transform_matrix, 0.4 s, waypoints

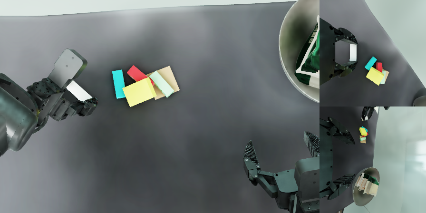R 268 -235 210, 81 9 -58, 13 -99 2, 105. L 418 183 34, 30 -29 -91, -69 -73 0, 67. Camera 153 6 1215, 18 -1 -98, -5 -100 0
right matrix: 0.573 0.125 0.810 0.268 0.092 -0.992 0.089 -0.235 0.815 0.024 -0.580 0.210; gripper: 0.105
left matrix: 0.659 -0.687 0.305 0.418 -0.625 -0.726 -0.286 0.183 0.418 -0.002 -0.908 0.034; gripper: 0.067

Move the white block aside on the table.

left matrix: 0.658 -0.688 0.305 0.419 -0.625 -0.725 -0.288 0.181 0.419 -0.001 -0.908 0.029; gripper: 0.056
